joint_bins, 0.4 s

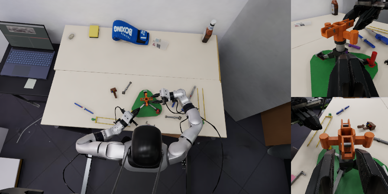R joints -77 -49 86 34 78 -17 72, 309 -19 132, -15 95 -28, 99 14 -3, 26. L joints -12 71 -53 -39 -42 -16 21, 245 56 123, 75 -65 -10, -65 -76 0, 0. Camera -13 14 1079, 33 1 -94, 6 -100 1

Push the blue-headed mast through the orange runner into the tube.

129 122 126 133 130 126 139 87 128 128 128 128 128 128 128 0
